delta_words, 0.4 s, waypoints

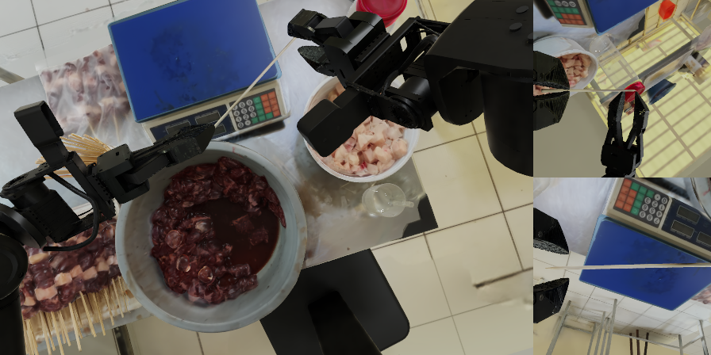R 43 450 251, -47 70 54, -53 -71 46, 30. L -100 457 106, 84 24 49, 47 -77 -43, 3. Camera 735, -2 100 7, 100 2 0

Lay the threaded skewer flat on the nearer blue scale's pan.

R right 11 up 16 near 15 tipaway 0 open 2 L right 0 tipaway 0 close 3
